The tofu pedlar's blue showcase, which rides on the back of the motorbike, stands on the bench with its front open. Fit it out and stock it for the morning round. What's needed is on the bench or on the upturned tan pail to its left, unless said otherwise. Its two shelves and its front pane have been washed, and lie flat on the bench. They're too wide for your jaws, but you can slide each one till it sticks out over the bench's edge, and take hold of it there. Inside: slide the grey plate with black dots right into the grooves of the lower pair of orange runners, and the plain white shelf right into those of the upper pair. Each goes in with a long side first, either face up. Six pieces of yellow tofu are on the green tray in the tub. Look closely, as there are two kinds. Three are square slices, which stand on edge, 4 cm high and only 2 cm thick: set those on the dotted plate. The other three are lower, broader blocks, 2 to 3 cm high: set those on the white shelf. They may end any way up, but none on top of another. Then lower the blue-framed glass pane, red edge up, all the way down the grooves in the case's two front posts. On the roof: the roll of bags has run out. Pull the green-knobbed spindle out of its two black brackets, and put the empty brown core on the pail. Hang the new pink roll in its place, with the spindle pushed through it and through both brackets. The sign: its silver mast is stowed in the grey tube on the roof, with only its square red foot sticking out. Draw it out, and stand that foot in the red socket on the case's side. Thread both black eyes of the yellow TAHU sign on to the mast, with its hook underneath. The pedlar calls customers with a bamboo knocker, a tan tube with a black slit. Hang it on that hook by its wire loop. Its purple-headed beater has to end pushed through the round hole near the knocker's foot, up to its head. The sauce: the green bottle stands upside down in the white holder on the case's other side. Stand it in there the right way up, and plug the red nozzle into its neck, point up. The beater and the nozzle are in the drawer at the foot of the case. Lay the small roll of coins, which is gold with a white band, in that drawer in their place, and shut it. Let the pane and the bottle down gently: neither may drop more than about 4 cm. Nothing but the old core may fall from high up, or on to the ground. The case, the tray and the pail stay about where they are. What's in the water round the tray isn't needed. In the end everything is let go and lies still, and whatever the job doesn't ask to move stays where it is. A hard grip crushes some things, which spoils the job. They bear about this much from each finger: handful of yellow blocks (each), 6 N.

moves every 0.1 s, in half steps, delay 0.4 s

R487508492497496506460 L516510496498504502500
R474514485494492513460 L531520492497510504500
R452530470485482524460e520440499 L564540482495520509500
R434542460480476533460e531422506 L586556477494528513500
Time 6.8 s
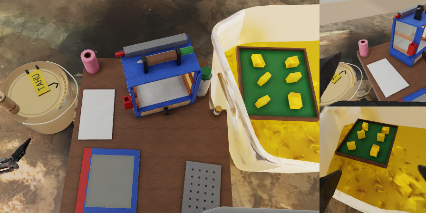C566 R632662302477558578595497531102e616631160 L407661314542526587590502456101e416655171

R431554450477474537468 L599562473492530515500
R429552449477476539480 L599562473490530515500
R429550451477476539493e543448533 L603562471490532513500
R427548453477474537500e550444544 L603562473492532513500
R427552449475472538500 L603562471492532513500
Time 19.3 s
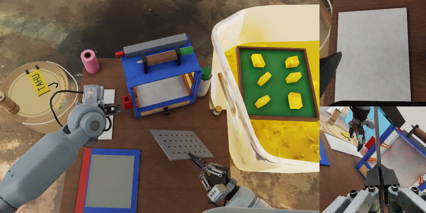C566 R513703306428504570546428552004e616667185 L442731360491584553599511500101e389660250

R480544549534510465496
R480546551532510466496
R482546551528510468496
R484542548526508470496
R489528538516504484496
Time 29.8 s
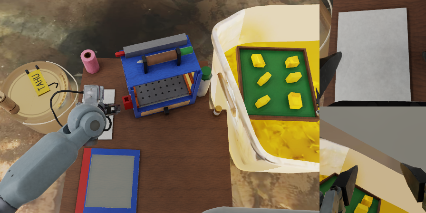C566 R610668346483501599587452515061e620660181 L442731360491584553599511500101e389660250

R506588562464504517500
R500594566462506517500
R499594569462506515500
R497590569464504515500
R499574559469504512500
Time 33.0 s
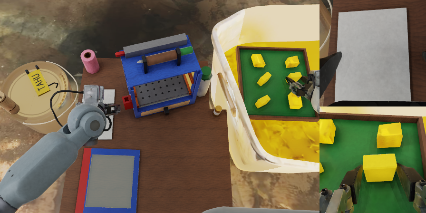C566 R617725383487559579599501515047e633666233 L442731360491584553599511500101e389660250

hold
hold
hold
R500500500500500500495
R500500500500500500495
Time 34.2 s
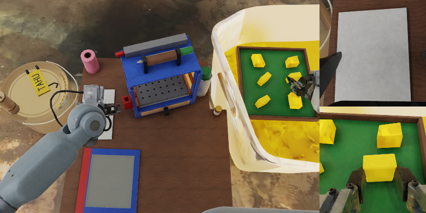C566 R617725383487559579599501515036e633666233 L442731360491584553599511500101e389660250

R500480498
R501460496
R501436496
R501428494
R499440494e530460494
R499458496e528458496
R498484496
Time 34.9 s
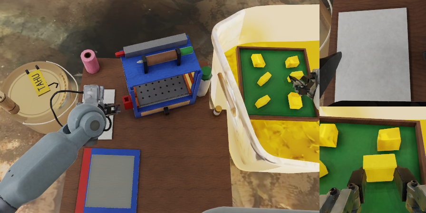C566 R618720383487560579599501515035e634664232 L442731360491584553599511500101e389660250

R496496499
hold
hold
hold
hold
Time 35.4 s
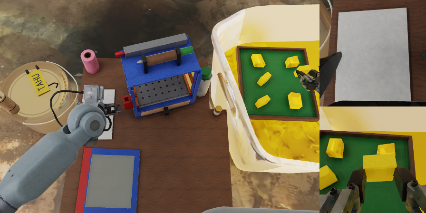C566 R618709381488559579599501515035e639657231 L442731360491584553599511500101e389660250

R498488486500496498500
R496476472500494498500
R495450446499490496500
R490434425501484496500e553378445
R486426419501482494500e556338447
R479436416499482492500
R460448426497482494500
R443454431497480494500
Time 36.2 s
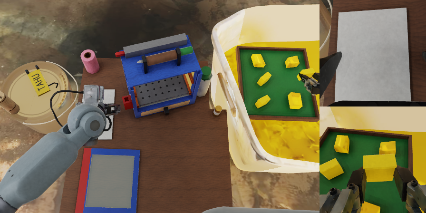C566 R617703374484560579598499520035e643649225 L442731360491584553599511500101e389660250

R422454441499480496500e485528445
R416456460502486500500
R400468474502486500500
R391478480502486502500
R383484483500484502500e516442544
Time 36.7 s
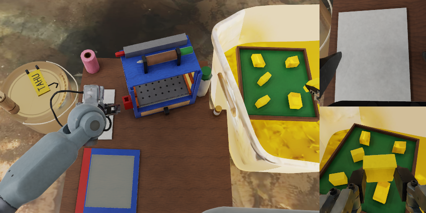C566 R610689356476561575594495534035e650626213 L442731360491584553599511500101e389660250

R381484485500484500500e518420562
R383492483500484500500
R383496483500486502500
R387504482500488500500
R387512480500486500500
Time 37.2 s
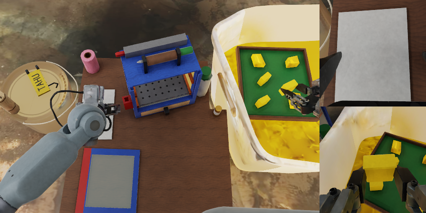C566 R585682351467560573589495545035e650620216 L442731360491584553599511500101e389660250

R385520480498486502500e471440623
R385520486500488502500e463466624
R383524487501490504500
R383528487501490504500
R386534488501490504500
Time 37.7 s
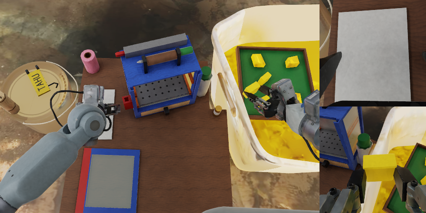C566 R557681348458558570584496554035e649595243 L442731360491584553599511500101e389660250

R386536490501492506500
R390540494501494506500e433548607
R393544496501494504500e432558597
R397552501501496504500
R402558504
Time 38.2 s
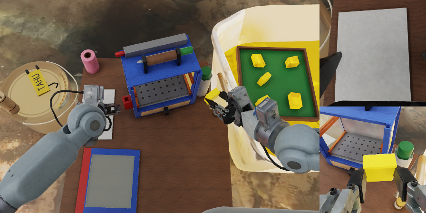C566 R528687346451556567580498560035e636592274 L442731360491584553599511500101e389660250

R410566507500498502500
R413570511
R424566524
R430558535
R447542557
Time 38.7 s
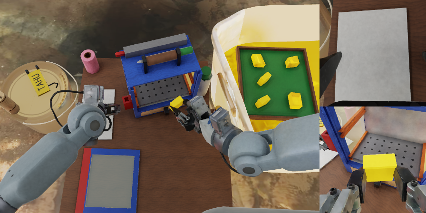C566 R503699345447554566578500563035e617605298 L442731360491584553599511500101e389660250

R454530568
R467522573e454506518
R470520566e458504515
R482516547
R491514527
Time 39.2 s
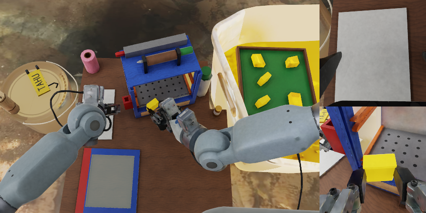C566 R485713353446554565577500564035e599618308 L442731360491584553599511500101e389660250

R495508509
R499502504
hold
hold
R498498502500500500514
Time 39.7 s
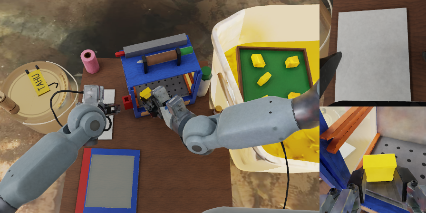C566 R480718363447553566578500563035e591621311 L442731360491584553599511500101e389660250

R498498502500500500514
R500500502500500500511
hold
hold
hold
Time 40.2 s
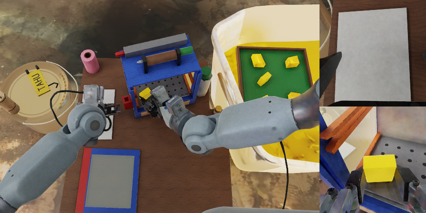C566 R480718364447553566578500563042e591621311 L442731360491584553599511500101e389660250

hold
R510492487
R521486473
R533472445
R539464424
R541454412
R545448412
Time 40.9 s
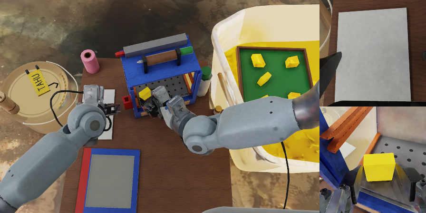C566 R481717362447553566578500563048e593620310 L442731360491584553599511500101e389660250

R562438430498498500513e563440470
R572430448498498500513e579432454
R583424469500500500510
R585426471
R592434482
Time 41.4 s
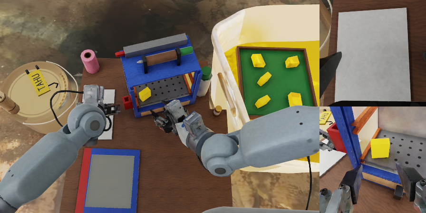C566 R492706346447554566578500563050e605611305 L442731360491584553599511500101e389660250

R596440492
R603450505500502498500
R606456513e593484357
R611462520500504500500e584506350
R614468524498506500500
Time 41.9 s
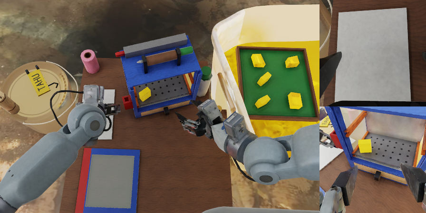C566 R513690339446554565577501563061e627596287 L442731360491584553599511500101e389660250

R615476518498508498500
R614482510500508498500
R610494492498508498500
R609502482496510499500
R599512473496510499500
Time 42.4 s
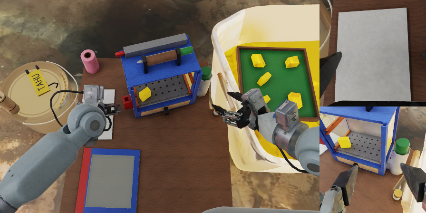C566 R540681341448556564578501562061e646596251 L442731360491584553599511500101e389660250

R595518472498512498500
R587532487496512499500e476540424
R578546498494510499500e494486472
R565566520493508495500
R553578538493508495500
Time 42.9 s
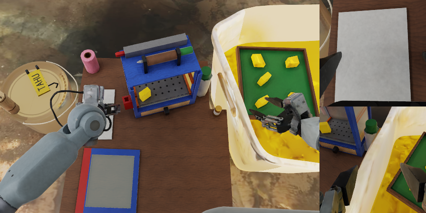C566 R566683336454561565581500558061e650622213 L442731360491584553599511500101e389660250

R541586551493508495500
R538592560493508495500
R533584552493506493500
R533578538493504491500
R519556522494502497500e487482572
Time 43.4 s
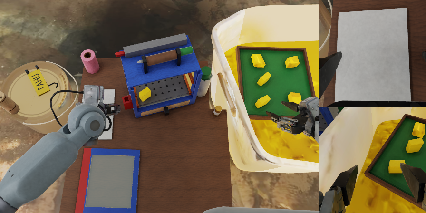C566 R582696341460563566586501551061e650620214 L442731360491584553599511500101e389660250

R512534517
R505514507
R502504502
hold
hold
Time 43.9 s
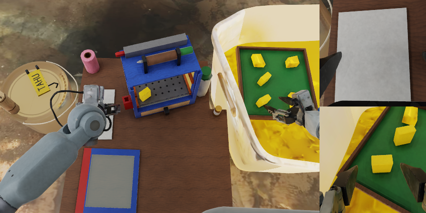C566 R587712352464567565588501548061e650599245 L442731360491584553599511500101e389660250

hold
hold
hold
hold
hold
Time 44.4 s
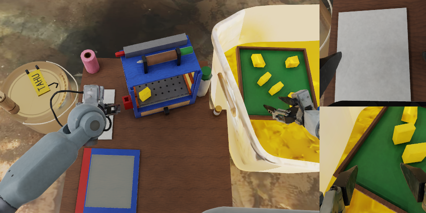C566 R588713352464567565588501548061e649600247 L442731360491584553599511500101e389660250

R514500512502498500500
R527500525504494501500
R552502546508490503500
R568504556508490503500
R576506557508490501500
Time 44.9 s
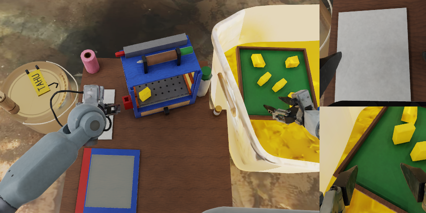C566 R588713353464567565588501548061e649600247 L442731360491584553599511500101e389660250

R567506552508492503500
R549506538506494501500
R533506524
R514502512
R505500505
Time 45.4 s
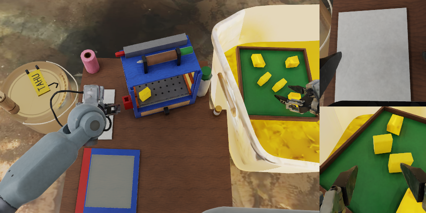C566 R600712363455561565583501556061e648600253 L442731360491584553599511500101e389660250

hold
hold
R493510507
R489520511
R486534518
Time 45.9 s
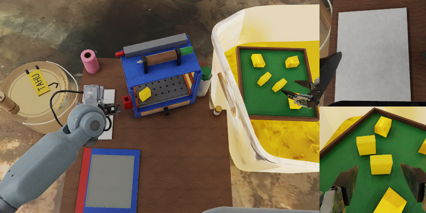C566 R605713367454560565581500558061e646601258 L442731360491584553599511500101e389660250

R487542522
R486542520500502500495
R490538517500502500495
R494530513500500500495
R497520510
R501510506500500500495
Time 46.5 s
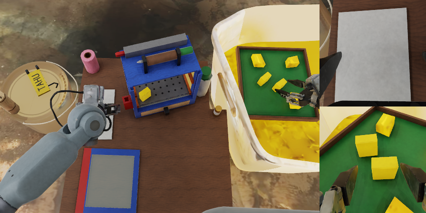C566 R602719371453559565581500558061e644604265 L442731360491584553599511500101e389660250

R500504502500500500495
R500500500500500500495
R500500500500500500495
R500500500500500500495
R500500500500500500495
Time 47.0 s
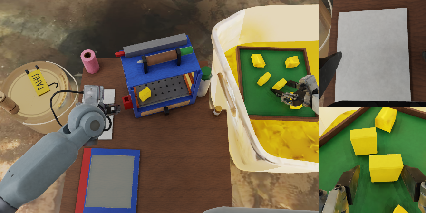C566 R600724374453559566582500558054e641607270 L442731360491584553599511500101e389660250

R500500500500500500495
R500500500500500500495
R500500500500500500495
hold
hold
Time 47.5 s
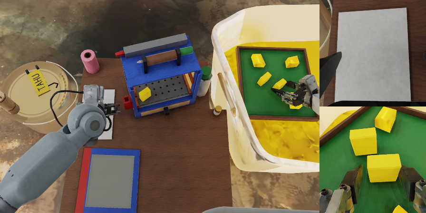C566 R600724374453559566582500558047e641608270 L442731360491584553599511500101e389660250

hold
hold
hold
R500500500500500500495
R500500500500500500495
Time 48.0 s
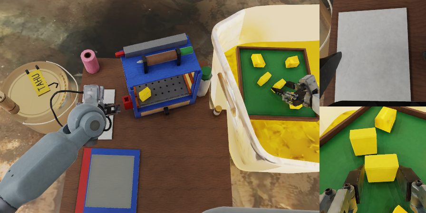C566 R600724374453559566582500558042e641608270 L442731360491584553599511500101e389660250

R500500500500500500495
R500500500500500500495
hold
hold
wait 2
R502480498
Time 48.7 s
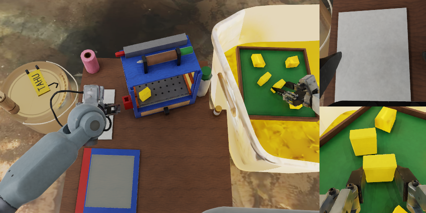C566 R600724374453559566582500558037e641607270 L442731360491584553599511500101e389660250

R501460496
R503436496
R503428492
R501440496
R499458496e513492462
R499482496e509500477
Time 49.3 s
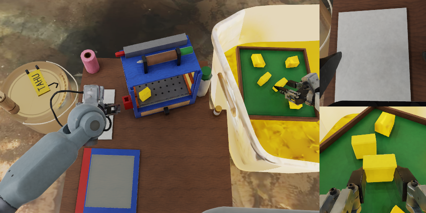C566 R601720373453560565582500558036e643605267 L442731360491584553599511500101e389660250

R500490500
R496496501
hold
hold
hold
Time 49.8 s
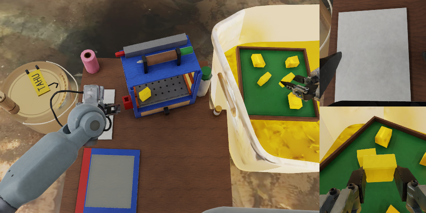C566 R602710372453559566582500558036e646601259 L442731360491584553599511500101e389660250

hold
R495486489
R489474477500502500500
R476448455500506500500
R464428436500506500500
R447414430502506504500
R441414435502506504500
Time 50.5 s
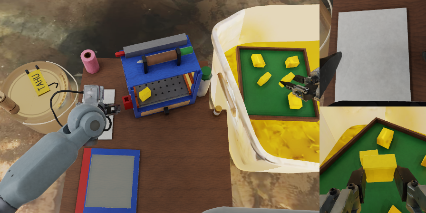C566 R601708371453559566582500558036e647601255 L442731360491584553599511500101e389660250

R426424445502504504500
R418428456504504503500
R405440466504504501500
R395452471502504502500
R384466475500502502500
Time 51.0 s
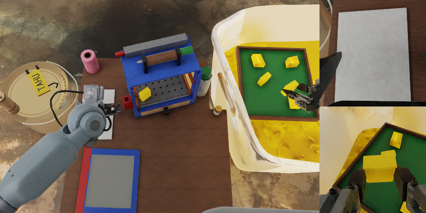C566 R593693355459561568585500552036e652607228 L442731360491584553599511500101e389660250

R380476475500502500500
R378492473498502498500
R377500471498502498500
R379510471e462444646
R379518469498498500500e449470650
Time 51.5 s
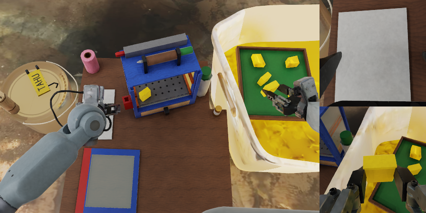C566 R570680349462558572588500547035e651609227 L442731360491584553599511500101e389660250

R381530471496500502500
R384536473
R391548480498500500500
R398556489
R408568504e407566609
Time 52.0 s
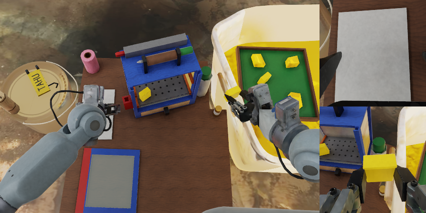C566 R542680345465559573590500543035e643593261 L442731360491584553599511500101e389660250

R417574515e414576588
R429584529
R434590537
R446582549
R451572555
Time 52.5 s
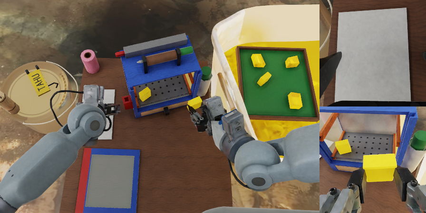C566 R517692343465559573590500543035e620600294 L442731360491584553599511500101e389660250

R460552568
R467540575
R476526578e458506517
R479524569e460504515
R488518548
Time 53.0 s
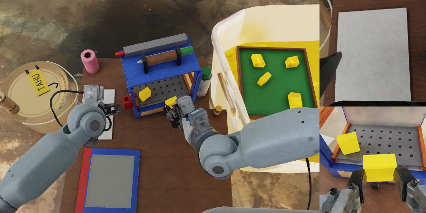C566 R501711353464559572590501544035e603615307 L442731360491584553599511500101e389660250

R496518529
R497514508
R498506502
hold
hold
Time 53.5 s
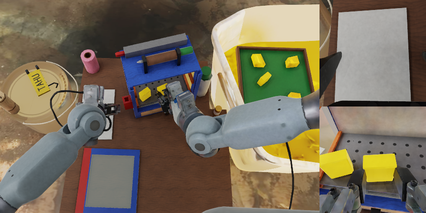C566 R496717368465559573590500543035e595618310 L442731360491584553599511500101e389660250

R500502500500500500515
R500502500500500500515
R500502500500500500511
hold
hold
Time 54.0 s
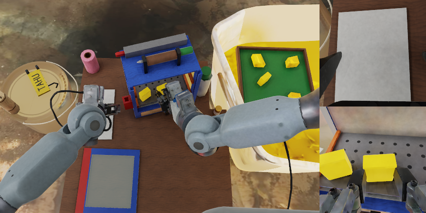C566 R496718368465559573590500543037e594619310 L442731360491584553599511500101e389660250

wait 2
R506494485
R512486470
R525474442
R531464424
R533456413
